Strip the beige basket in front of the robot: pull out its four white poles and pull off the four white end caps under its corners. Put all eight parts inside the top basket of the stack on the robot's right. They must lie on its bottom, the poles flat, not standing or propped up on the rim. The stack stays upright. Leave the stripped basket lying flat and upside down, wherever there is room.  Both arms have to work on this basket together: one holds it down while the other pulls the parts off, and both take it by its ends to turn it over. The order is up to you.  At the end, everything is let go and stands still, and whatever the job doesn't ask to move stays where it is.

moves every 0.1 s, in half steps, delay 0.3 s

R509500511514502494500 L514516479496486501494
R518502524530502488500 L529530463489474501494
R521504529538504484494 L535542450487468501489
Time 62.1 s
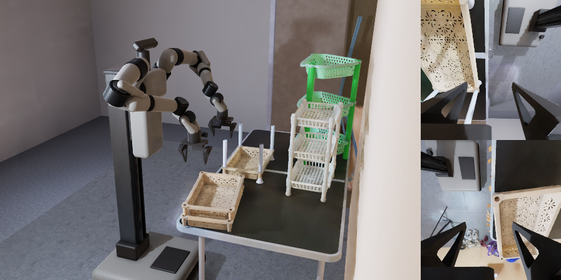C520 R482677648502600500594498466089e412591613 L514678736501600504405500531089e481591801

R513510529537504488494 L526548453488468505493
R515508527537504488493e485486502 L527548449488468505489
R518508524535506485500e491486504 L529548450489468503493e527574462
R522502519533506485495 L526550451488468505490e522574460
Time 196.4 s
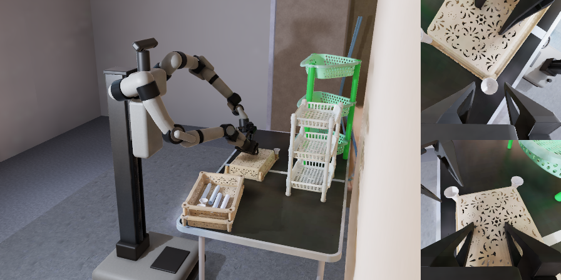C520 R555701739547565560579499439059e458650668 L548702767508590458402500480058e481597804

R494516490 L503506505502498499460
R494518490 L504502507502498499460
R494518490 L502502507502498501472
R494518490 L500504508502498501472
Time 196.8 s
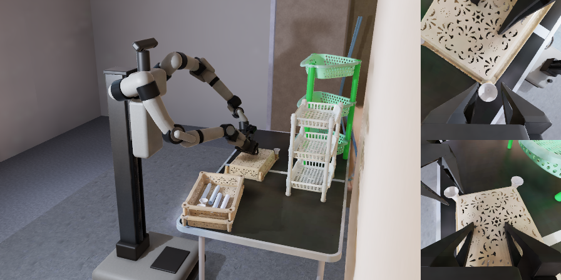C520 R555701739547565560579499439059e458650668 L548705766508590458402500481036e482599803

R494518490 L500504508502498501472
R494518490 L500496506
R494518490 L500488506
R494518490 L501482504
R494518490 L502474507
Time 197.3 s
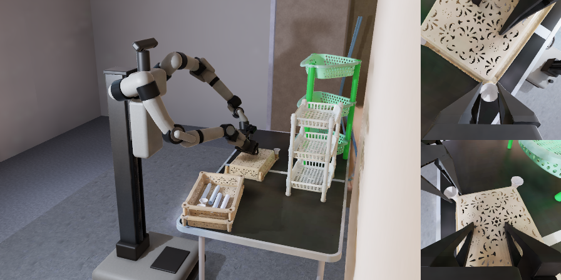C520 R555701739547565560579499439059e458650668 L549705766509590458402500480029e482599803

R495518488 L505478505
R495516488 L505484505
R495518488 L501496502
R495518488 L501496502
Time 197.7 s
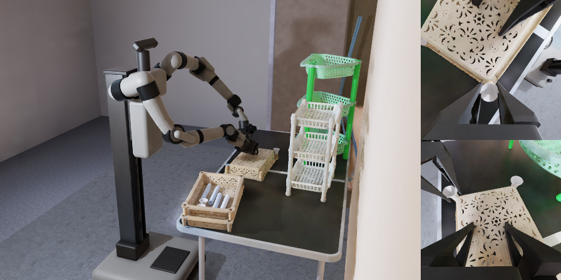C520 R555701740547565560580499439059e458650668 L548704766508591459402500480029e481598803

R495516488 L501496502
R495516488 L501496502
R495516488 L501496502
R495516488
R495516488
R495518488
R495516488
R495516488
R495516488
R495516488
R501494490
R508472492
R508452488
R505434489
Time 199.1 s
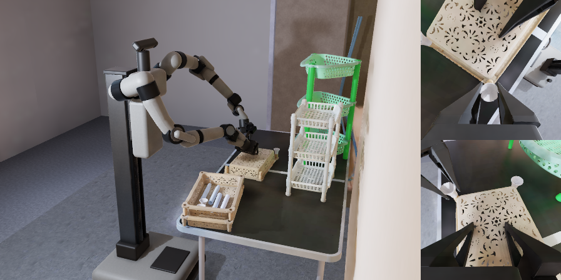C520 R555701739547565560579499439059e458650668 L549702766509591459402500480029e481597804

R496424486 L499476496
R488422484504498495500 L498450491
R474434474504496495500 L496434476498504499490
R466442467 L491440464
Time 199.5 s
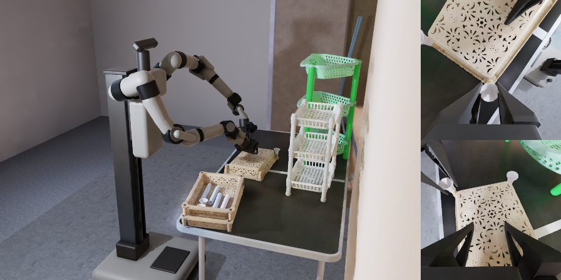C520 R553697735545569557578500438059e458649665 L549701767509591459402501479029e480595804

R463448462 L482452447499508502490
R462450464 L482456439499508502490
R461454460 L483464435499508502490
R459460461 L481472434501508502490
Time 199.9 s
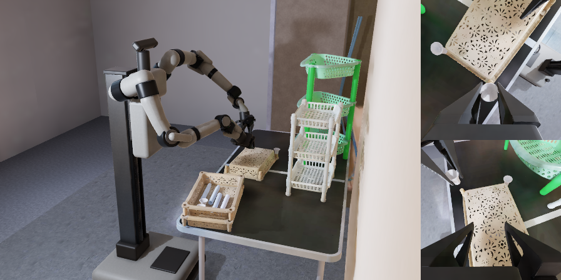C520 R547688728545568558579500438059e453650656 L549690763510591460402502480029e478589805

R456468458 L479488428501508502490
R453476460 L478496415498508499490
R452480457 L476502414498508499490
R452480457502496499500 L475504418499510502490
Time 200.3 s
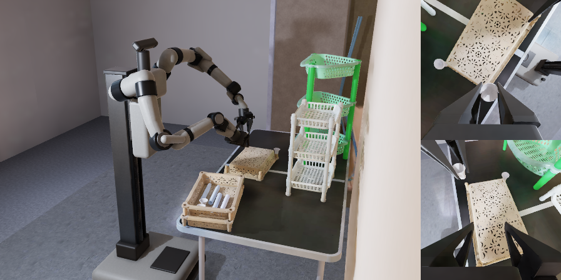C520 R539683718546568557579499438059e446650645 L546683753508592461401501484029e477586804

R451478461502494499500 L480502417499510502490
R451476461505496497500 L478500415499508502490
R452476464505496497500 L476502414499508502490
R450480463505496497500 L476502416499510502490
